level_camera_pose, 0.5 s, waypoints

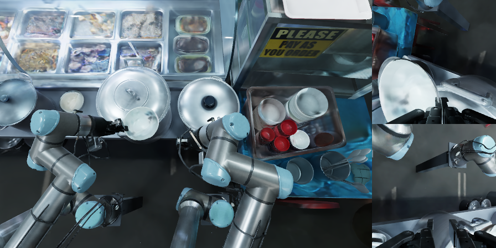R -9 791 157, -49 87 -1, -87 -49 -1, 27. L -251 816 236, 52 83 18, -81 55 -22, 4. Camera 1242, 0 95 30, 100 0 0
R498698289451587499413451499027 L437704309552583518419555478004

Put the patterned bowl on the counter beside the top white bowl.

L376702323529578555449562440000
